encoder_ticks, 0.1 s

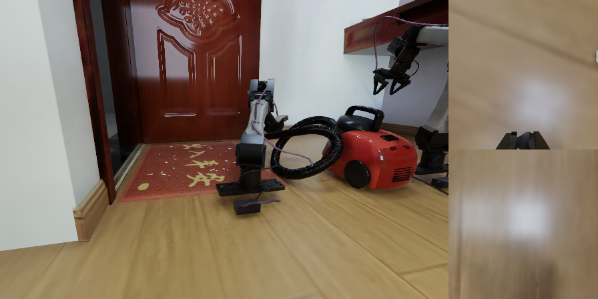R joints -12 74 91 -80 -6 -12, 271 -390 319, 47 1 -89, 2 -100 0, 90. L joints -28 148 130 -35 28 29, 521 -12 86, 25 -65 -71, -92 -39 3, 5. Camera -569 560 306, 95 -22 -24, -23 -97 0
1907,2888,3087,1135,1979,1909,90,1732,3736,3526,1653,2361,2380,5

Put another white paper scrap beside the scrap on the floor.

1907,2888,3087,1135,1979,1909,90,1703,3791,3579,1728,2375,2343,3
